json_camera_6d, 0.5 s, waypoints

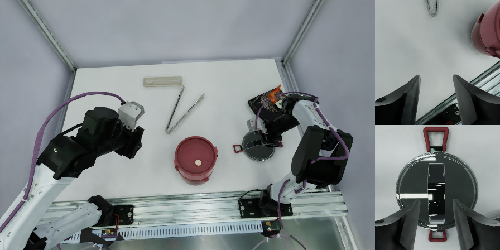R 309 66 879, -52 47 71, -13 -87 48, 49. L -175 51 684, 38 -17 91, 84 48 -26, 49. Camera 876, -1 -47 -88
{"right": {"position": [0.309, 0.066, 0.879], "rotation": [-0.845, -0.156, -0.512, -0.131, -0.867, 0.481], "gripper": 0.049}, "left": {"position": [-0.175, 0.051, 0.684], "rotation": [0.392, -0.859, -0.329, 0.838, 0.481, -0.258], "gripper": 0.049}}

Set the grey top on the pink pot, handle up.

{"right": {"position": [0.310, 0.069, 0.890], "rotation": [-0.844, -0.145, -0.517, -0.140, -0.870, 0.473], "gripper": 0.050}, "left": {"position": [-0.175, 0.051, 0.684], "rotation": [0.390, -0.860, -0.329, 0.839, 0.479, -0.259], "gripper": 0.050}}
